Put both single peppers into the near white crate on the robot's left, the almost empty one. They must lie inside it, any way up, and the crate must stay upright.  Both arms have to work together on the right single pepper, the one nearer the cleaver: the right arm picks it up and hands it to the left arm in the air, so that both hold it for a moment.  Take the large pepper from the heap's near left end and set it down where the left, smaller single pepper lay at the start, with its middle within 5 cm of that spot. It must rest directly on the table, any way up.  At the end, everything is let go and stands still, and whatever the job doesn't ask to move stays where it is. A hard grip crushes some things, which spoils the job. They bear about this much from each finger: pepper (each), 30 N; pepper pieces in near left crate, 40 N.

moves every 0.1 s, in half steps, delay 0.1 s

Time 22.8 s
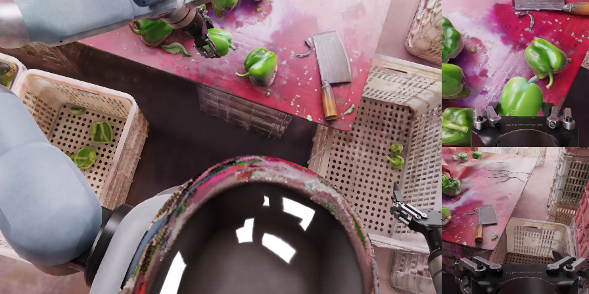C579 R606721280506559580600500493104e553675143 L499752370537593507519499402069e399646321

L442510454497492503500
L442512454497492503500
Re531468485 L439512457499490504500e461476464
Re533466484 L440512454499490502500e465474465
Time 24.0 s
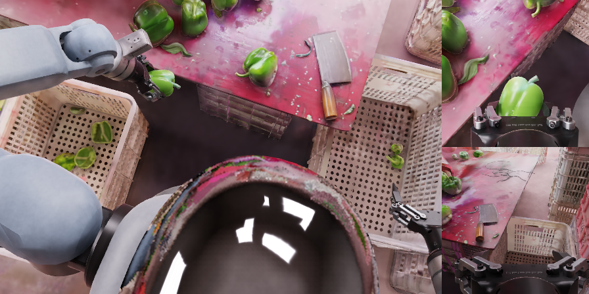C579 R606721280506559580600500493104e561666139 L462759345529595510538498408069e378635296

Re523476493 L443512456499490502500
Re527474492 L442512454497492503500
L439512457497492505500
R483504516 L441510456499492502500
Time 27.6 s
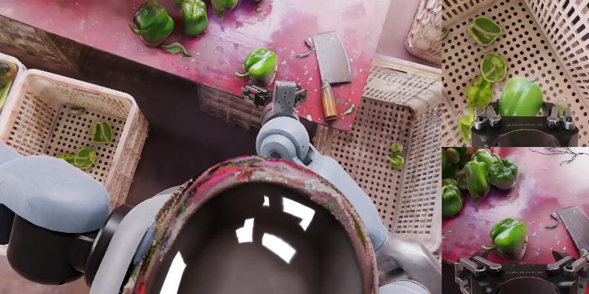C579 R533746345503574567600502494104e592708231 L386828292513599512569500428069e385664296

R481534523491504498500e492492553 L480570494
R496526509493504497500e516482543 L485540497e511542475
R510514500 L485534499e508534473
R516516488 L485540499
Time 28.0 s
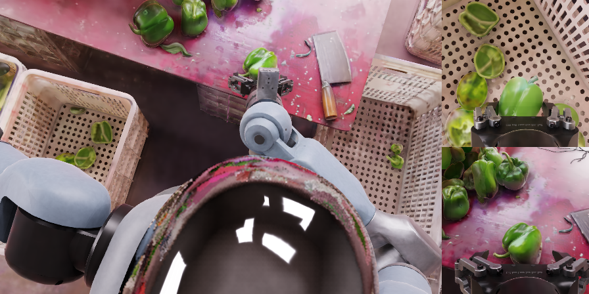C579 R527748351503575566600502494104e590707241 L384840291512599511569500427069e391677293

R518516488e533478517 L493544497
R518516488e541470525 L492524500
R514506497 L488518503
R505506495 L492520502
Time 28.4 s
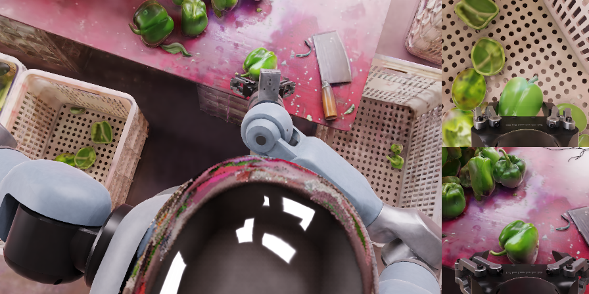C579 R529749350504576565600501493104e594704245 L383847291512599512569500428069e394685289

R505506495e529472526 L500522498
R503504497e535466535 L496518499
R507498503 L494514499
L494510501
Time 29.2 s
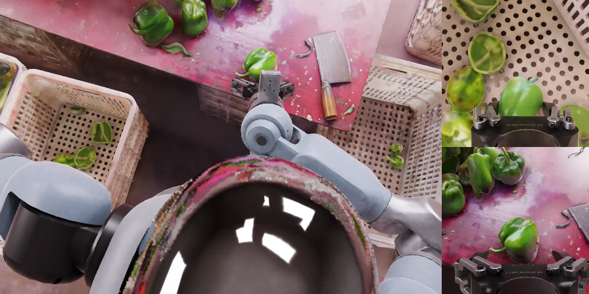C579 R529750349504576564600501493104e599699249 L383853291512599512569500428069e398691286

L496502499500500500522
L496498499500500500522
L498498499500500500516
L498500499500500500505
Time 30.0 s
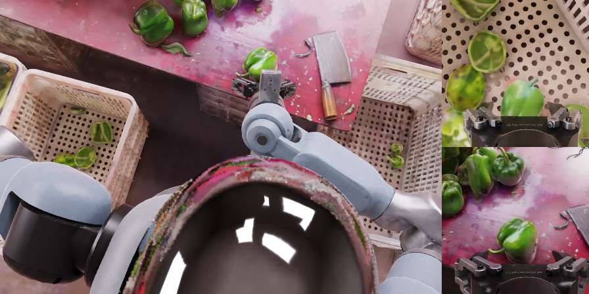C579 R529750349504576565600500493104e600697251 L383853290512599512569500428090e398690286

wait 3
L500470500
L500438502
L500408502
L511394495
L530398516501498494514
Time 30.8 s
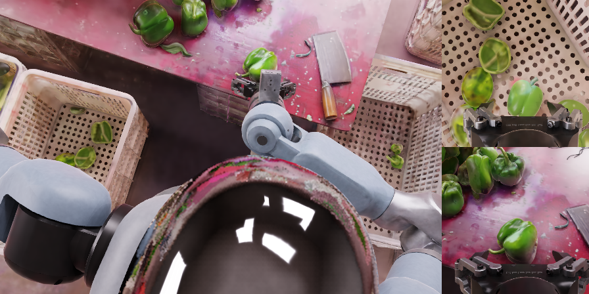C579 R529750349504576565600500493104e600697251 L381837291511599512568501427090e389674292

L546406539504498491514e451400503
L557418559506500492510e460410495
L555422571506498492500
L561426576506500492500
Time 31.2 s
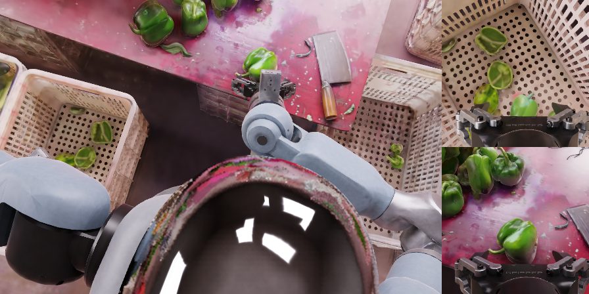C579 R529750349504576565600500493104e600697251 L388821299515598514568500427103e381657293

L559424577506500492500
L558424575506500492500
L558424575506500492500
L558424575506500492500
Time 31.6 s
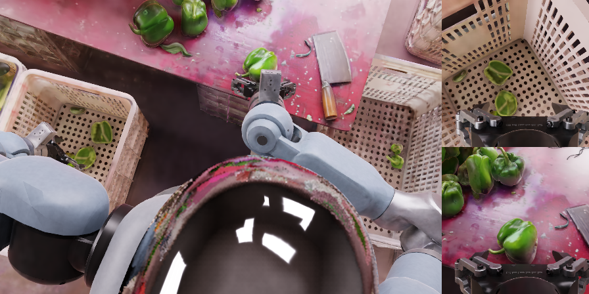C579 R529750349504576565600500493104e600697251 L398806314519596518568500427103e376643292

L557422577506500492500
L557422577506500492500
L557422577507502494500
L556422575507502494500
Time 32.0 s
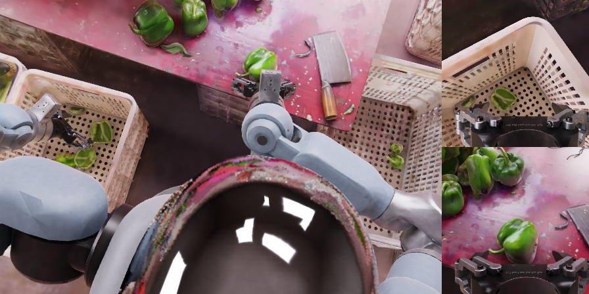C579 R529750349504576565600500493104e600697251 L410789330524595522567500426103e374633287

L555422578506500492500
L554422576506500492500
L552422576507500494500
L554422576507502494500
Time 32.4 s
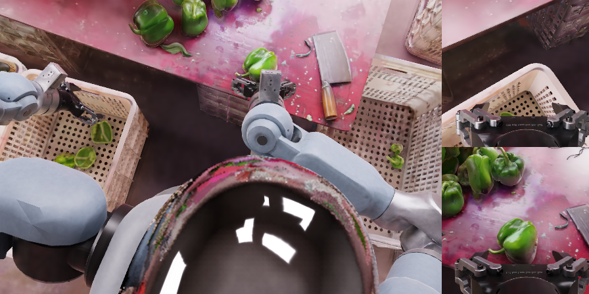C579 R529750349504576565600500493104e600697251 L420774344527593525567500426103e372628284

L554420576506502492500
L552420576506500492500
L551420577507500494500
L547430571507502494500
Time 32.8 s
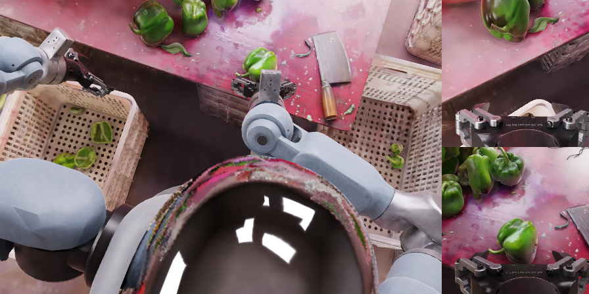C579 R529750349504576565600500493104e600697251 L430759359532591528567500425103e372628282

L543442564507502494500
L540460558505500495500
L540468557
L525482535
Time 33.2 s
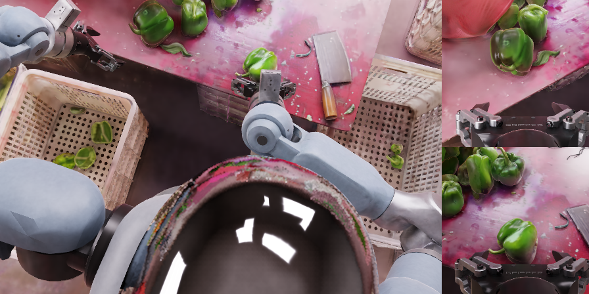C579 R529750349504576565600500493104e600697251 L438750371534589530566500425103e373630285

L522490534503500497500
L520496534
L525494535503500497500
L514496524
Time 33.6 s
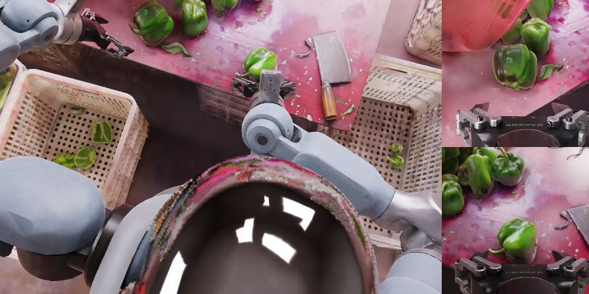C579 R529750349504576565600500493104e600697251 L443748377536588532566500425103e374633288

L510500518
L511500520
L513500520
L508502517501500498500
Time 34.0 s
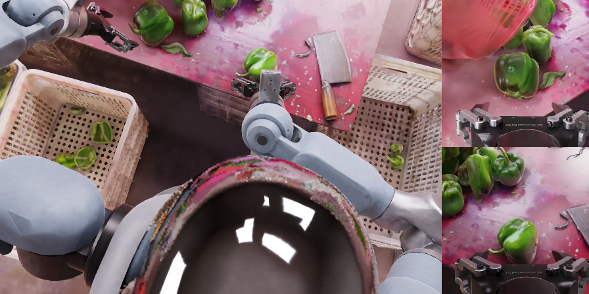C579 R529750349504576565600500493104e600697251 L445748380536587532566500425103e375635291

L507502515e502518501
L505502511e502518501
L506504507
L506504507
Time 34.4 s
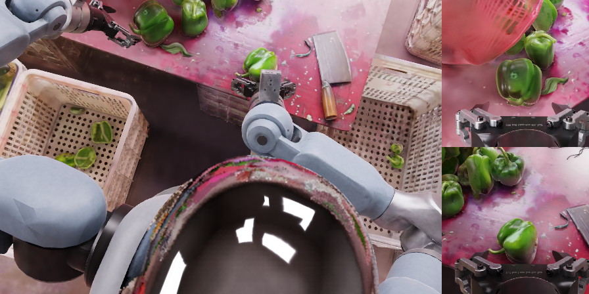C579 R529750349504576565600500493104e600697251 L447748383537587533566500425103e376637292

L506504509
L503502505
hold
hold
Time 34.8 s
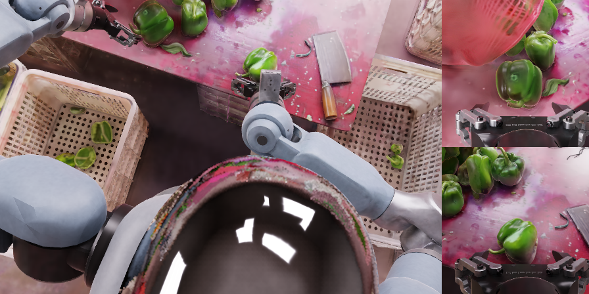C579 R529750349504576565600500493104e600697251 L447749384537587533566500425103e376639293

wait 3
R498520519 L512522507
R498538537 L522544517502498500500
R504548542 L524556517
R507544537 L515552511
R505538530 L511542512
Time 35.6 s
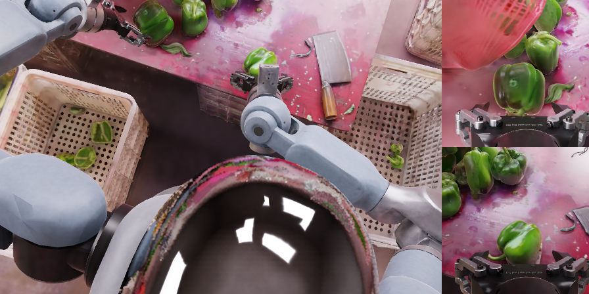C579 R529758356504576565600501493104e598697254 L452758388538586534566500425103e379645297

R504522518e500490518 L504524507498498500500
R503518514e502488518 L503522503
R502516518 L503522505
R504520516 L507524504
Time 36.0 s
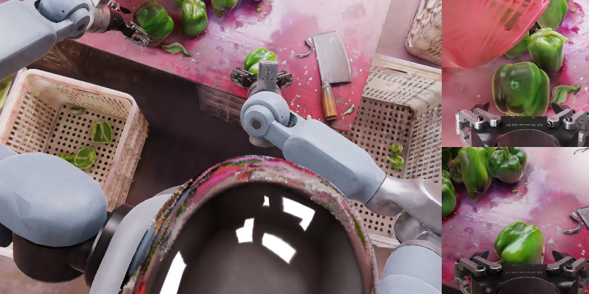C579 R529762359504576565600501493104e597696257 L454761389537586534567500426103e382649300

R501514514 L503520503
R500512510 L502516501
R498510511 L502514501
R500510508 L502514501
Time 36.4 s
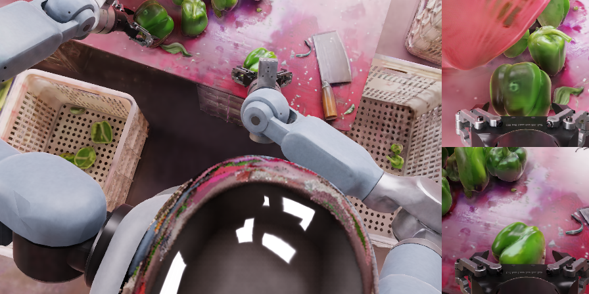C579 R530765362504576564600501493104e596696258 L455765391537586533567500426103e383651302

R500510510 L500514502
R500510510 L502514500
R499506506e503492512 L500512498
R499502504500500500494e504492509 L500508498500500502494
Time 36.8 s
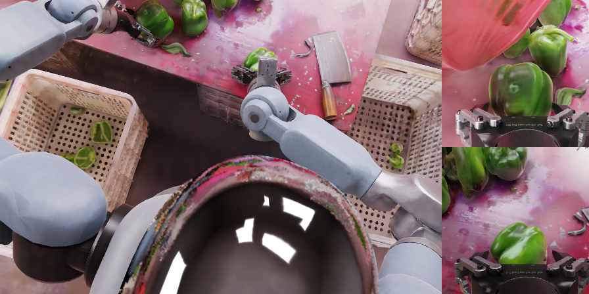C579 R529766363504576564600501492104e596696259 L456766391537586533567500426103e384652302

R500500502500500500494 L498504499500500502494
R500502500500500500487 L497504497500500500487
R500502500500500500487 L495504497500500500487
R500502500500500500487 L495504497500500500487
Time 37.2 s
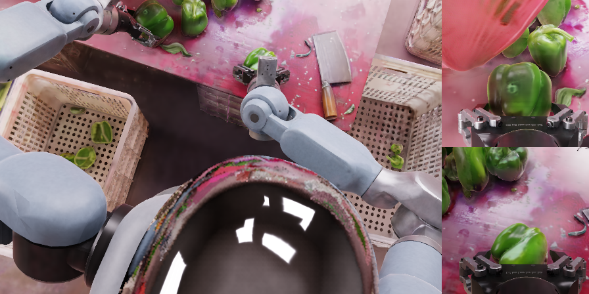C579 R529766363504576565600501493094e596695260 L456767391537586534567500426098e384653303

R500502500500500500487 L496504499500498500494
R500502500500500500494 L496504499500498500494e501492506
R500502500500500500494 L495504497500500502494e501492506
R500502500500500500494 L495504497499500502504
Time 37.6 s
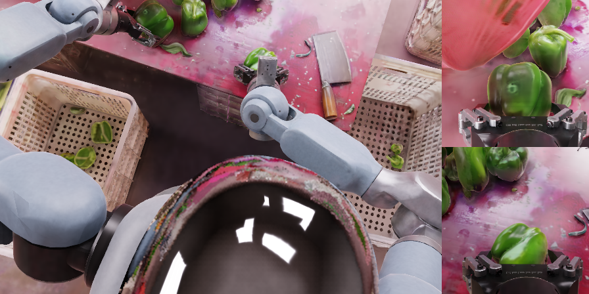C579 R529766363504576565600501493091e596695260 L456767391538586534567500426098e384652303

R502502500500500500504 L495504497
L495504497
L495504497
L498502499
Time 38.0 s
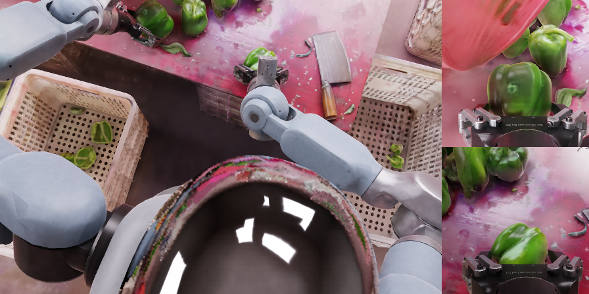C579 R529766363504576565600501493091e596695260 L456767391537586534567500426098e384651303

L498502499
L498502499
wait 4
R501476496 L480488484
R502452491 L462476470
R499442496510496508500 L463454465
R497440503520490516500 L487436472
R507454496525488519500 L510424481505504495500
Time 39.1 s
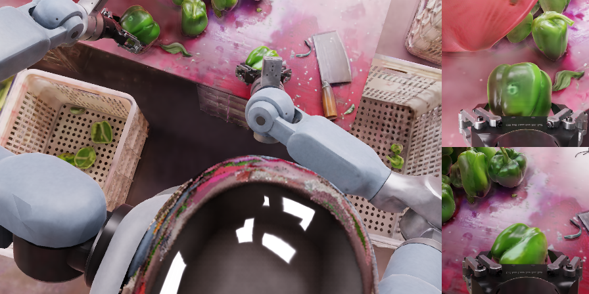C579 R531759362501574567600504494091e601694257 L447763384535588533568500427098e380645298

R502458491528486522500 L521416491505502495500
R501464487526486523500 L536412498505502495500
R506462490526488523500 L543414500505502497500
R506462492526488523500 L561424496505502495500
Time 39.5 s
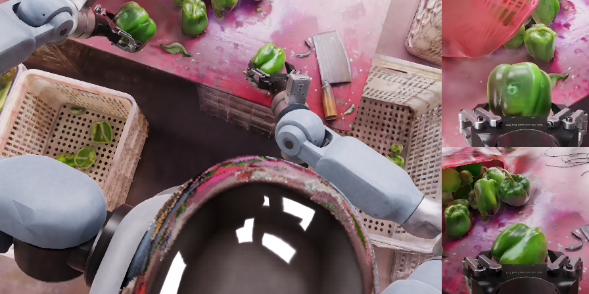C579 R533752361483558579598520506091e612690245 L448750380535588532568500427098e376638292

R508464490525486521500e529492438 L573434496505504495500
R508464490527486520500e521496442 L580450492503504495500
R515466494526490523500 L587458494505502495500
R514468497526490523500 L590468491505502495500
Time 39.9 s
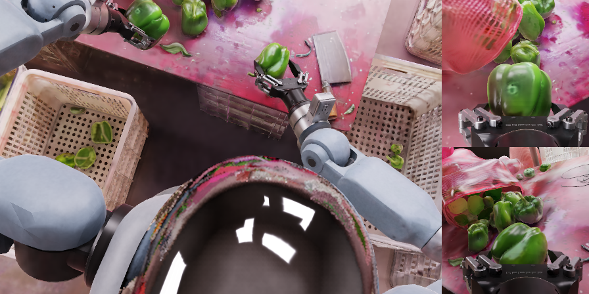C579 R534746359467538586592533521091e618688233 L458742378535588533568500427098e376638293

R512468497527488520500 L590474491503504495500
R510472498525488521500 L590478491503504495500
R512472499525490521500 L591478493505502495500
R508470500527490520500 L590480491503502495500
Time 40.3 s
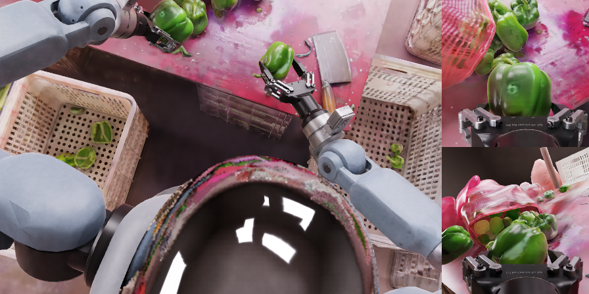C579 R536739357453511587582543539091e618689228 L475740374535588533568501427098e380643299

R504470499526490523500e471532490 L590480491503502495500
R500468502526490523500e463540492 L587484494505504497500
R500466502526490523500 L586486490503504495500
R497470503525490521500 L586494490
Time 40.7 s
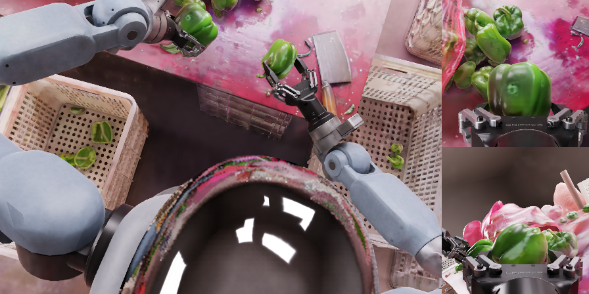C579 R535733356445489583571546553091e614694226 L488740372535588533568501426098e386648306

R493472506523492519500 L583502495
R496482507515494513500e451540501 L577518497
R497486507512496507500e455536492 L568530501e547514545
R504490507506502507500 L554544504e545508543
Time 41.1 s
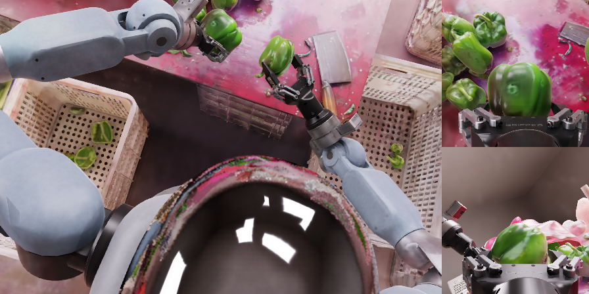C579 R533729356442471576562546564091e606700228 L502745370536587533567500426098e394654314

R501494506 L544546512
R499490504 L530546516
R499488506 L521542512
R499488504e483514488 L515534511
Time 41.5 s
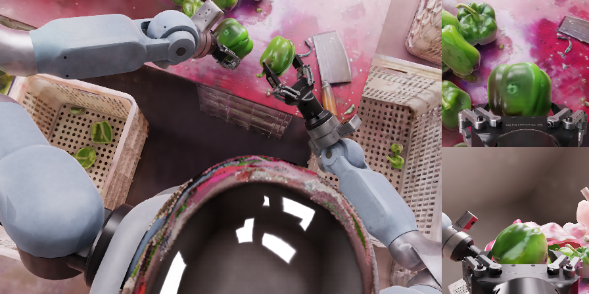C579 R533729356443470576561546564091e603702227 L508756371536587533567500425098e401657320

R499490502e478516485 L514512509e516490517
R500494500 L514506507e515484519
L515504511
L516508509
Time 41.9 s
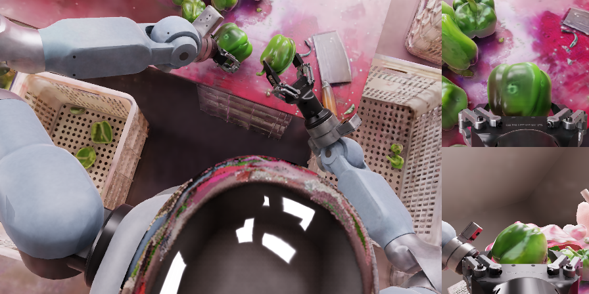C579 R533728356443469576561546564091e601704226 L508762372536588533567500426098e404657322

L516504509
Re480514486 L514502507
Re478514485 L513500505e511488514
L515498505e514486515
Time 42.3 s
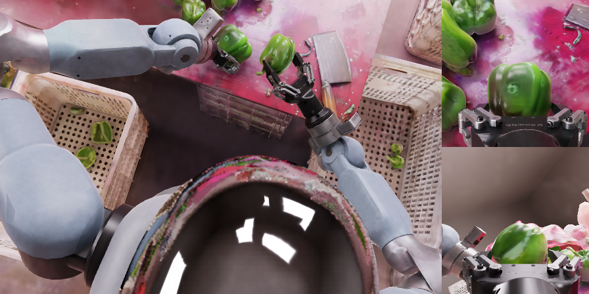C579 R533728356443469576561546564091e600705225 L508766372536588533567500426098e405658322

L516496509
L516498507
L513498505
Re486510491 L511496504501500498514
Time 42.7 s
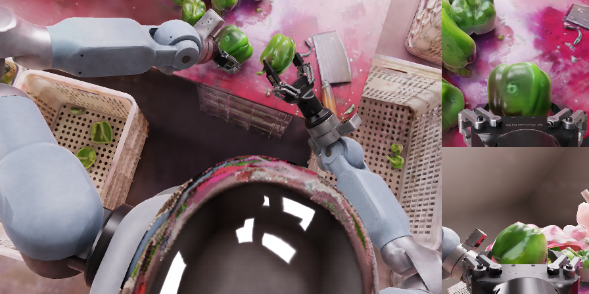C579 R533728357443469576561546564091e599706224 L509767373536587533567500426098e407657324

Re486508493 L511496502501500498506
L511494502
L511492502
L513492501
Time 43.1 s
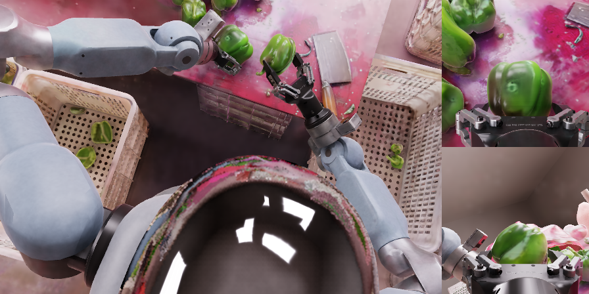C579 R533728356443469576561546564091e597706223 L509767373536587533567501426103e407657324

L511492502e505492505
L508494500e503492505
L502496501
hold
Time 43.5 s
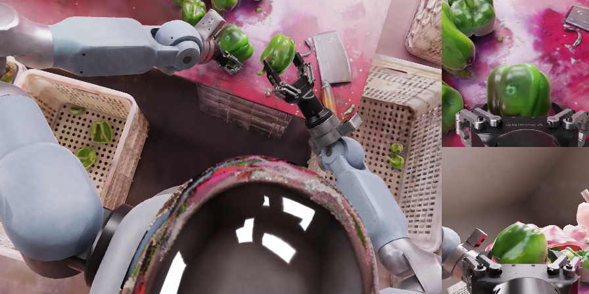C579 R533728357443469576561546564091e597706223 L510767373537587534567500426103e407656325

hold
hold
L489472488
L476444477
L459418473498498499500
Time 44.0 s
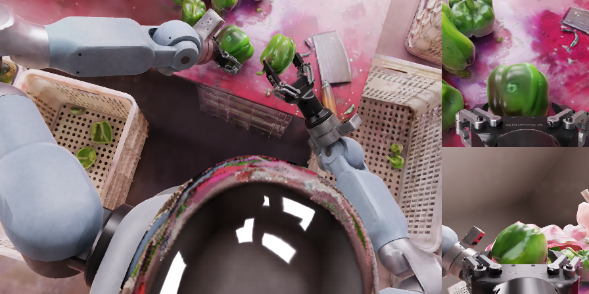C579 R533728356443469576561546564091e597707223 L508763371537587533567500426103e404654323

L452404470495494495500
L454394472492490492500
L462392470489490488500
L497392468487488487500
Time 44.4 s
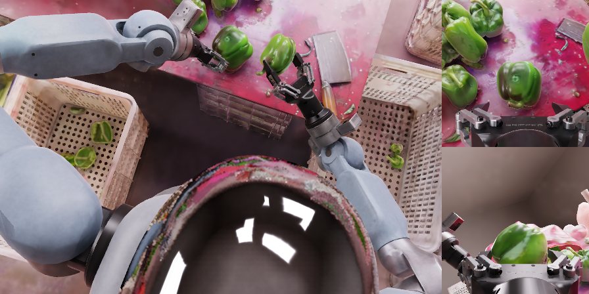C579 R533728356443469576561546564091e597707223 L499745364539587530571493430103e392645315

L529394465485486487500
L556412469489490488500
L561432478492492492500
L565452479492494494500
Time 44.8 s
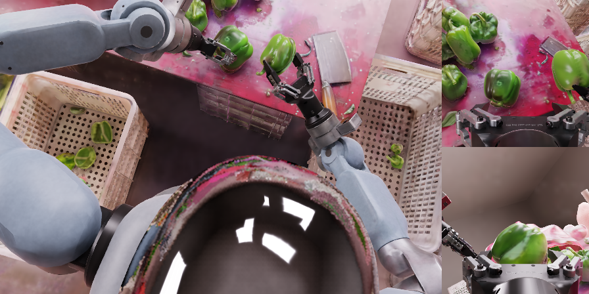C579 R533728356443469576561546564091e597707223 L505726357544587524576479438103e389640312

L562458484497494495500
L535478492
L529480493497498497500
L529480493495496497500
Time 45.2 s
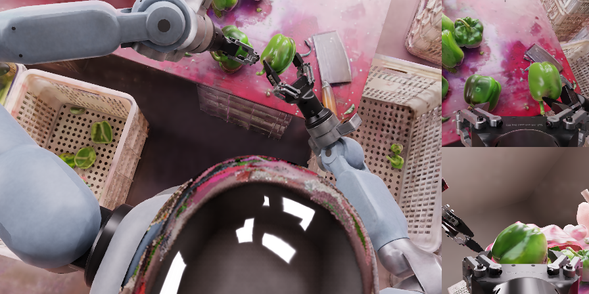C579 R533728356443469576561546564091e597707223 L515720353546586523577474442103e394640318

L534478494497496497500e521488522
L522486497e516484517
L516490498
L514492497498498499500
